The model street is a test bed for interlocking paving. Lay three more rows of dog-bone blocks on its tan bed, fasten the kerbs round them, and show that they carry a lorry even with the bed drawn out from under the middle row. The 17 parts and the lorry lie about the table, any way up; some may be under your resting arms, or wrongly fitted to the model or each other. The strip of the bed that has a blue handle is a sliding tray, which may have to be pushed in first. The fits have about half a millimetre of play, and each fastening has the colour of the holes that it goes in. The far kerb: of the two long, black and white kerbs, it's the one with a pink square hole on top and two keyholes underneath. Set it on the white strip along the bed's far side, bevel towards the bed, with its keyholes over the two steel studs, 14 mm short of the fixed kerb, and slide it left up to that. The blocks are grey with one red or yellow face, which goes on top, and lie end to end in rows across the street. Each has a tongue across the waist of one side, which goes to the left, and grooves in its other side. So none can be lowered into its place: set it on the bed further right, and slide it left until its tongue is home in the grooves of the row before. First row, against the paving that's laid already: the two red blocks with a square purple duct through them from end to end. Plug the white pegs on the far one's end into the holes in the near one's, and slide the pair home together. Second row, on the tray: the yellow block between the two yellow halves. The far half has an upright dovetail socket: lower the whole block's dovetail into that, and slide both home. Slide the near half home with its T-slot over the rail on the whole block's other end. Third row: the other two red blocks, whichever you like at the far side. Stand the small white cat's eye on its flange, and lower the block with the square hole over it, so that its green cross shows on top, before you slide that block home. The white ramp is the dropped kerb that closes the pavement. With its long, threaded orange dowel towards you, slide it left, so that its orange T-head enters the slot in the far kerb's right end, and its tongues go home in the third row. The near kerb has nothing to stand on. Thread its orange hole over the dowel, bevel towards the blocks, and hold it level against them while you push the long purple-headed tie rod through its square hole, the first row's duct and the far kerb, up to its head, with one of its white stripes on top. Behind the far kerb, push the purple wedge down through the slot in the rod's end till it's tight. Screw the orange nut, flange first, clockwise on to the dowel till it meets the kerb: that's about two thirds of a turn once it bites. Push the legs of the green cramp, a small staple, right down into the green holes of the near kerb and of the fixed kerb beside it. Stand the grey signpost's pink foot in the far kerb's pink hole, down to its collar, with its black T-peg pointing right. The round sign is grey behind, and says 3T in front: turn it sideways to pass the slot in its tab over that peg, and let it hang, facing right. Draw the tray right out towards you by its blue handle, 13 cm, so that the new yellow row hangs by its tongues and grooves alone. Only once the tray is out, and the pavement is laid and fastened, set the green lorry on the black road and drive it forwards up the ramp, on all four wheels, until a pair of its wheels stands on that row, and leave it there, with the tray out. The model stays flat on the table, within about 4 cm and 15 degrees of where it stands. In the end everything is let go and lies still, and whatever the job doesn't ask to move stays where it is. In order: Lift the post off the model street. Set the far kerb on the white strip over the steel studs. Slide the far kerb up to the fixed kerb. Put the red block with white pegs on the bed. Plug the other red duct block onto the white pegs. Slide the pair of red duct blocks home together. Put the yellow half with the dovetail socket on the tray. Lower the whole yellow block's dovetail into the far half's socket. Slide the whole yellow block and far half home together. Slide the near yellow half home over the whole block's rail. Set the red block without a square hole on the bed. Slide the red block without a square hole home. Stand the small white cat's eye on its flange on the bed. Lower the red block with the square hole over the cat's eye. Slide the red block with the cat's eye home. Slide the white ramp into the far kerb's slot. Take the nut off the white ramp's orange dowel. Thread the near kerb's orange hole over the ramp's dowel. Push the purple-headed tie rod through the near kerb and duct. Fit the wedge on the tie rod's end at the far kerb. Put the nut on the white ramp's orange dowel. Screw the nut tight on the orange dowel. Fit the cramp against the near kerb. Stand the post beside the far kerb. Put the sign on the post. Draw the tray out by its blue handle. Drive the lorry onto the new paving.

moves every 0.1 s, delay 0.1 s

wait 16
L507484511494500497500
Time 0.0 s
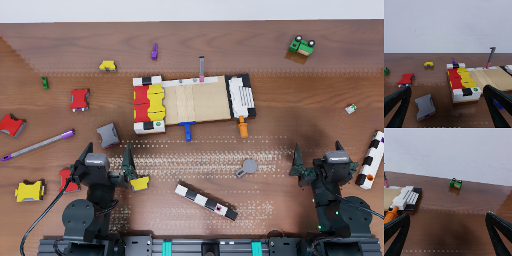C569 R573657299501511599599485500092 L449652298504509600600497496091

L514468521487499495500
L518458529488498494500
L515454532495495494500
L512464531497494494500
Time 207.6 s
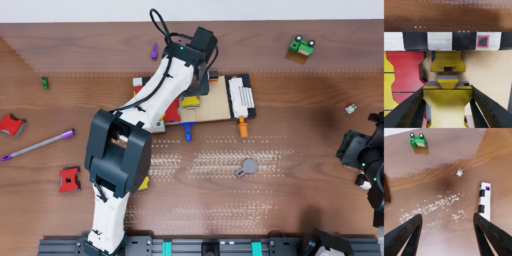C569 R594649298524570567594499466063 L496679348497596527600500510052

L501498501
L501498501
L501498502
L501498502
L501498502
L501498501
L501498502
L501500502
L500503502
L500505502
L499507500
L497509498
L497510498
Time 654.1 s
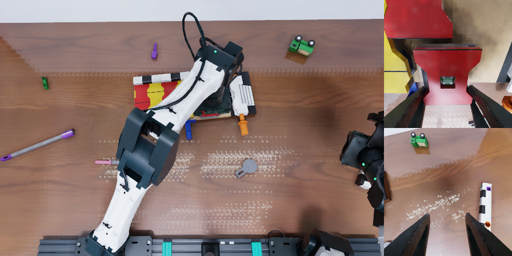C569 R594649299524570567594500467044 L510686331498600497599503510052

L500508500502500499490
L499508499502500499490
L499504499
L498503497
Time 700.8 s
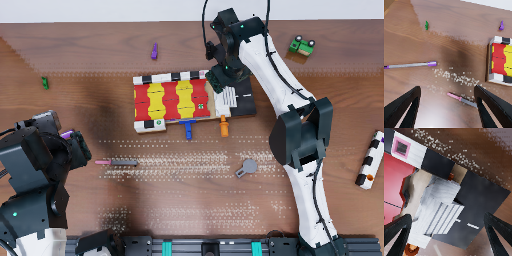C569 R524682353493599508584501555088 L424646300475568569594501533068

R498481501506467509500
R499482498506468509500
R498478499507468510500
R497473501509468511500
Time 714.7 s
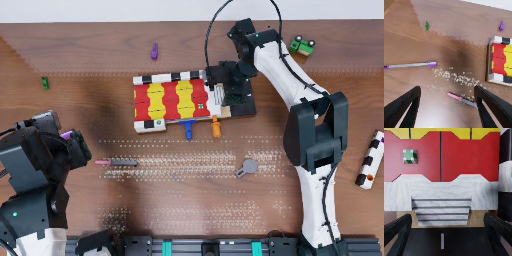C569 R520687349463593498490498599088 L424646300475568569594501533068

R514502498499501497500
R514502498499501497500
R514502498499501497500
R514502498499501497500
R514502498499501497500
R513502498
R509501498
R506499498
R504498499
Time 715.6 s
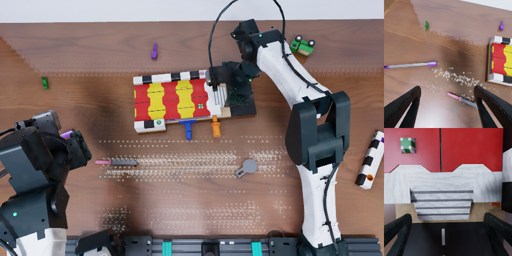C569 R522688349463593497490499600088 L424646300475568569594501533068

R504498499
R504497499
R504497499
R504497499
R504498499
R504498499
R503497500
R503496500
R502496500
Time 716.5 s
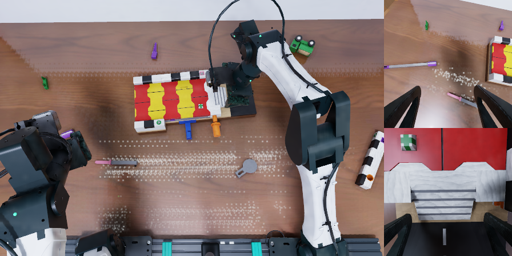C569 R523689348464593497490500600088 L424646300475568569594501533068

R501479501
R501462501502500500500
R497445509505501502500
R495437513507501504500
R492448512506509505500
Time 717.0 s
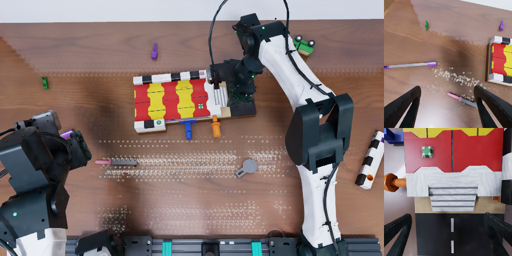C569 R523679346465593493490504599088 L424646300475568569594501533068

R490465509504516506500
R491479502499522507500
R491479498497525508500
R491478495496526509500
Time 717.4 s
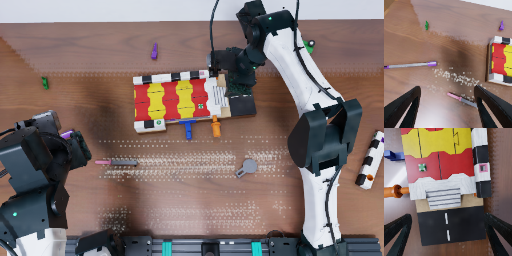C569 R522672349461592501503500600088 L424646300475568569594501533068

R491478494495527510500
R491480492494527510500
R492482491494527511500
R492484489493527512460
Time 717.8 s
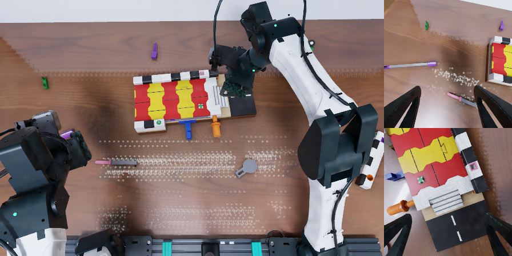C569 R521669348456589509528504596088 L424646300475568569594501533068

R492484486492526512460
R492486485491525513479
R491487485491525513500
R491490484491525514500
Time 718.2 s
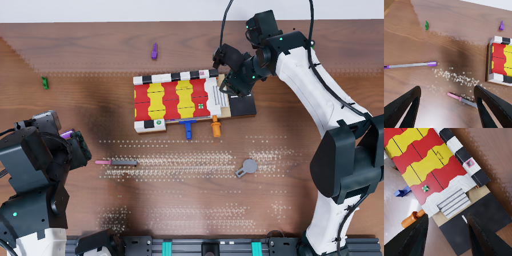C569 R520668344451585516550513586047 L424646300475568569594501533068

R492492483490524514500
R492494480489524515500
R491496480489523515500
R492498479489523515500
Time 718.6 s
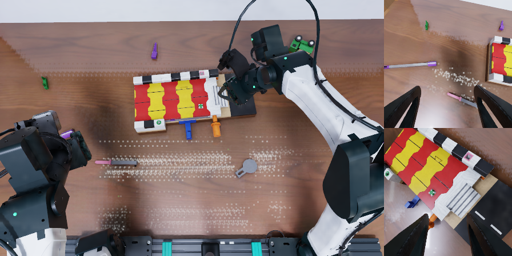C569 R520669340445581523567525570047 L424646300475568569594501533068

R492499478489522515500
R493501476488521516500
R494503474488521516500
R494504472487520517500
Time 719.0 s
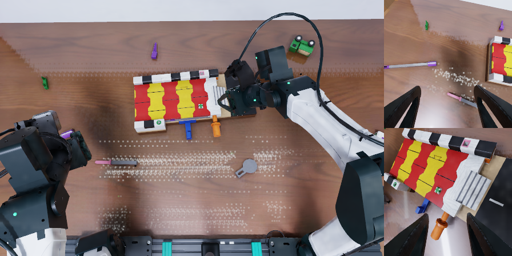C569 R520672334441575530576540551047 L424646300475568569594501533068

R495505470486520517500
R496505471486518517500
R496504473487516515500
R496502477489513513500
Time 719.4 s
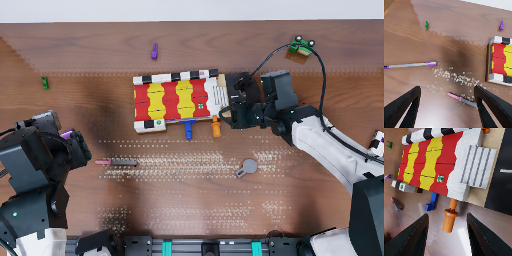C569 R520676325436569534577556531047 L424646300475568569594501533068

R495500481491510511500
R495498485493508510500
R495498487494506509500
R495497489495505507500
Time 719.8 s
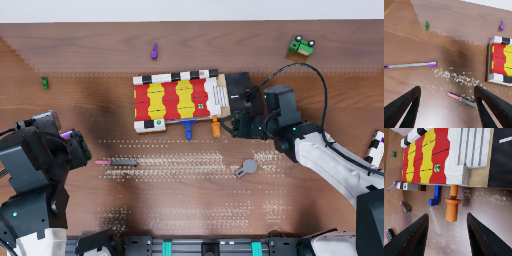C569 R521678319434566536574565517047 L424646300475568569594501533068

R495497490496505507500
R495496491497504506500
R495497490497504506500
R495496492498503505500
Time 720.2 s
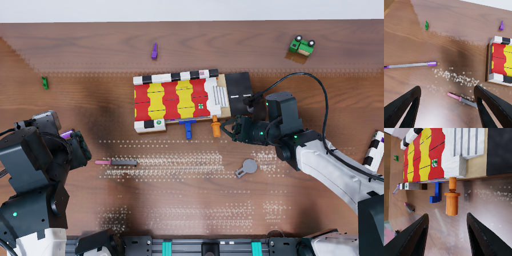C569 R521679316433564537572569510047 L424646300475568569594501533068

R495495494499501504500
R495494497500500503500
R494493498501500503500
R494494498
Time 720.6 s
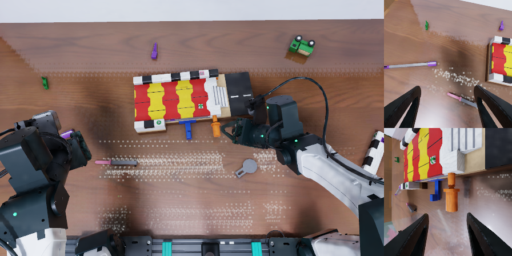C569 R521680315432564537570571508047 L424646300475568569594501533068

R495494498
R495494498
R495494498
R495494499
R495494499
R495494499
R495494499
R495494499
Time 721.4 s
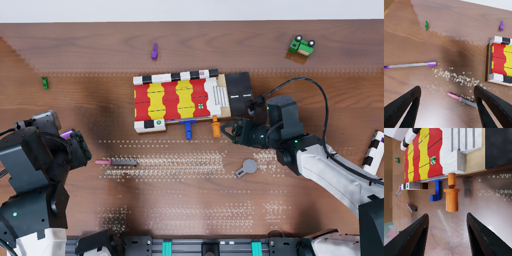C569 R521680315432563537570571507047 L424646300475568569594501533068

R495495498
R497496498
R498499499
hold
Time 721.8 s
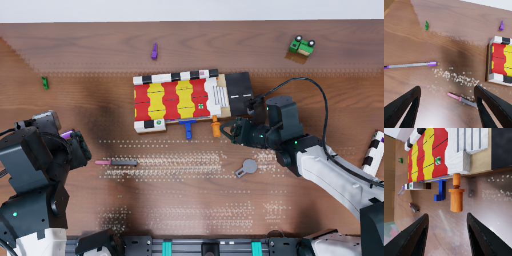C569 R520678315431562538569572508047 L424646300475568569594501533068

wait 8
R500500500
hold
hold
hold
hold
hold
R501500498499500499500
R502500497497500498500
R502499497
R501495502
R499492505
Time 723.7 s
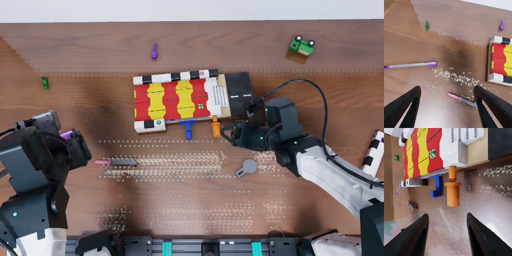C569 R520680313432564535570571505047 L424646300475568569594501533068

R499493505
R500493505
R500493505
R500493505
R500493505
R500493505
R499493505503500500500
R499493505503500500500
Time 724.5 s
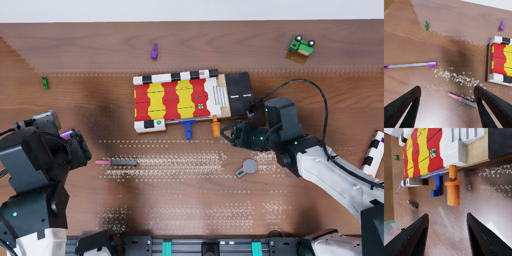C569 R520680313432564535570571505047 L424646300475568569594501533068

R499494505
R500495505
R500496505
R499496505
R500496505
R500496505
R499496505
R499496505
R500496505
R500496505
R499496505
R500500505
R500503505
R500506504
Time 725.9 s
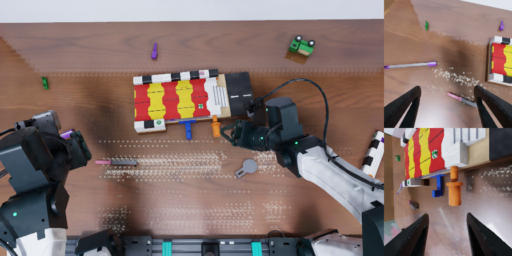C569 R520679313431564536570572506047 L424646300475568569594501533068

R500511502
R501516500
R502521498497500498500
R503523495496500498500
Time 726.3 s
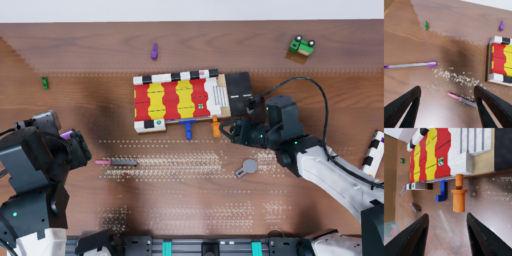C569 R519678315431561538568572509047 L424646300475568569594501533068

R503521494496500498500
R503519494496500498500
R503518494496500498500
R503517494496500498500
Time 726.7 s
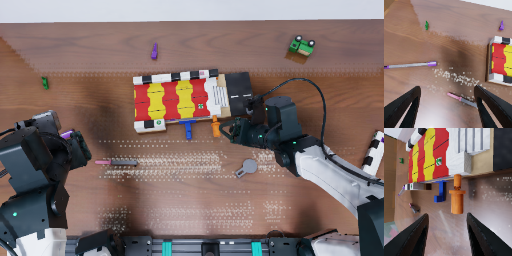C569 R519679315431561538568572509047 L424646300475568569594501533068

R503517494496500498500
R503517494496500498500
R503517494496500498500
R503517494496500498500
R503517494496500498500
R503514495497500498500
R502508497
R501503499
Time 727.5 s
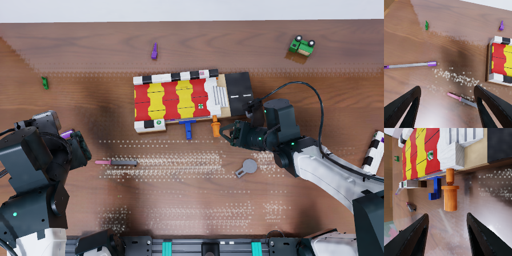C569 R520682314431563536569572507047 L424646300475568569594501533068

R501502500
R501502500
hold
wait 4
R495507503499500504500
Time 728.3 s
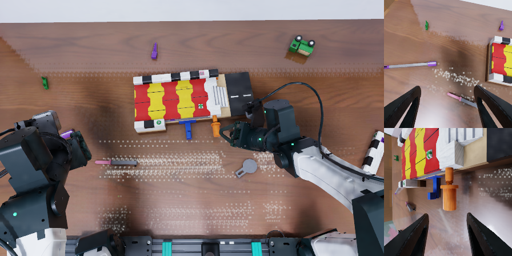C569 R520683314431563536569572507047 L424646300475568569594501533068

R490512506499500507500
R488515503496500508500
R488513498494500508500
R487508497494499508500
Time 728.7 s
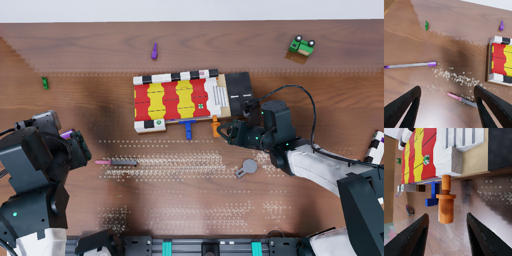C569 R518687317429559538567574509047 L424646300475568569594501533068

R488505497495499507500
R489505498495499506500
R492502497496500505500
R492502498496500504500
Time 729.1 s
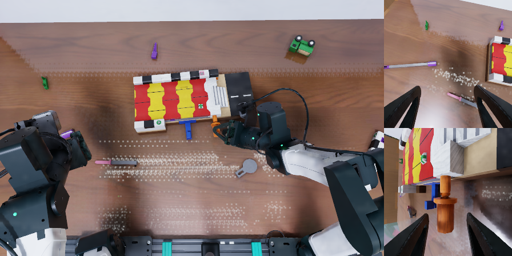C569 R515689318426556538563577508047 L424646300475568569594501533068

R491502498496499503500
R490503499496499502500
R491500501497500503500
R493495503499500503500
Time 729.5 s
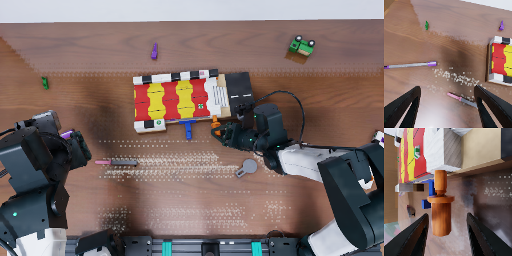C569 R514692317426557536563578507047 L424646300475568569594501533068

R495494504
R495494504
R495494504
R496494504
R495494504
R495494504
R495494504
R495494504
R495494504
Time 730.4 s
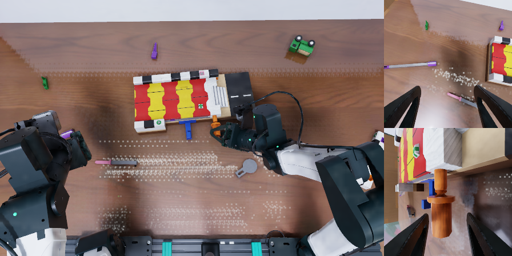C569 R513692317426557536562578506047 L424646300475568569594501533068

R496494504
R496494504
R497495503
R498496502
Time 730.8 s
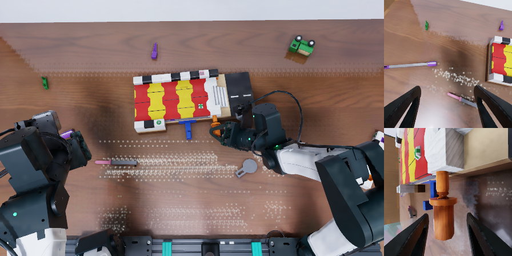C569 R513691317425556536562579505047 L424646300475568569594501533068

R498496502
R498496502
R498496502
R498496502
R498497502
R499498501
hold
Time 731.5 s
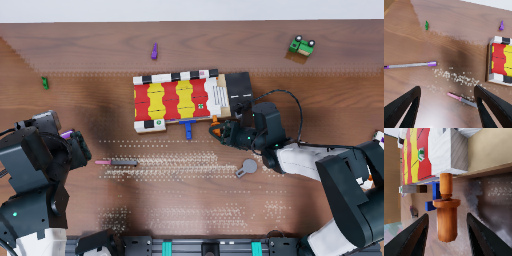C569 R512690318425555536561579506047 L424646300475568569594501533068

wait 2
R500500500500500500495
R500500500500500500495
R500500500500500500495
R500500500500500500495
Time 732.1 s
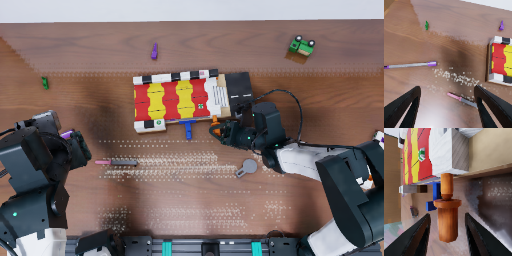C569 R512690318424555535561579506042 L424646300475568569594501533068

R500500500500500500495
R500500500500500500495
R500500500500500500495
R500500500500500500495
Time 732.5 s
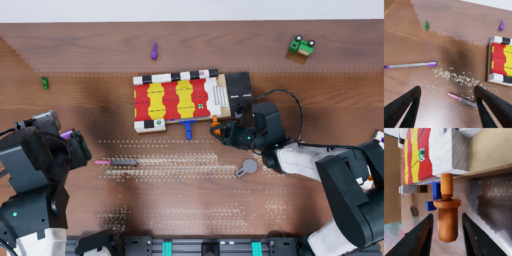C569 R512690318424555535561579506035 L424646300475568569594501533068

R500500500500500500495
R500500500500500500495
R500500500500500500495
R500500500500500500495
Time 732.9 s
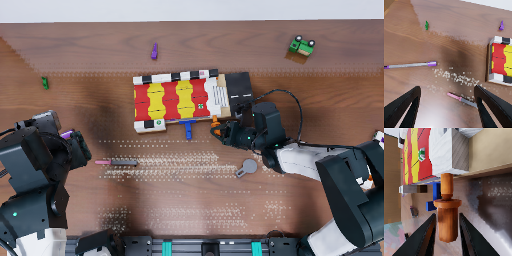C569 R512690318424555535561579506028 L424646300475568569594501533068

R500500500500500500495
R500500500500500500495
R500500500500500500495
R500500500500500500495
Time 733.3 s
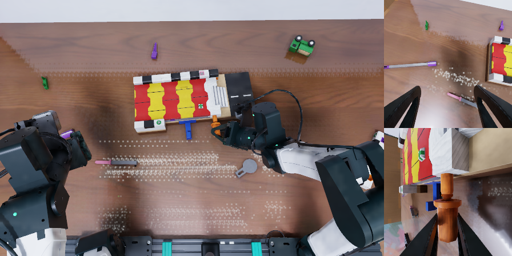C569 R512690318424555535561579506022 L424646300475568569594501533068

R500500500500500500495
R500500500500500500495
R500500500501500493509
R500501500502500486500
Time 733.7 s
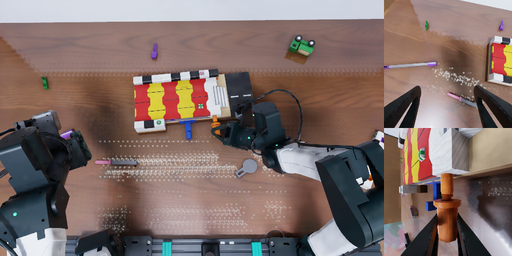C569 R512690318425556535561579506021 L424646300475568569594501533068

R500501500504500480500
R501501501506500476500
R501501501507499475500
R502501501508499475500
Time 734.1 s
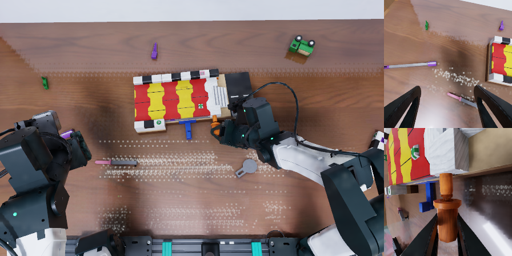C569 R512691317436569534574567503021 L424646300475568569594501533068

R502501501508499475500
R502500501508498475500
R503500501507498475500
R503500501507498476500
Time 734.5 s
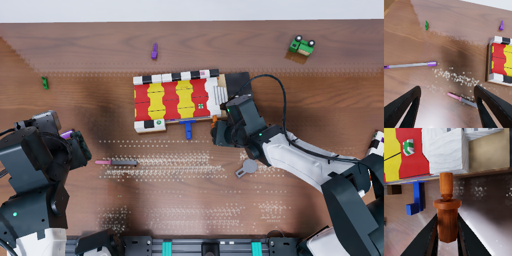C569 R513691317456582536589545505021 L424646300475568569594501533068

R503500503507498476500
R503500504507498476500
R503499504506498476500
R503499504506498476500
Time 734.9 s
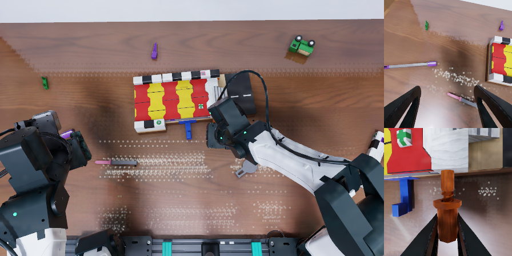C569 R514692317477590538597522507021 L424646300475568569594501533068

R503499504506498476500
R502499504506498476500
R503498504506498476500
R502498504506499476500
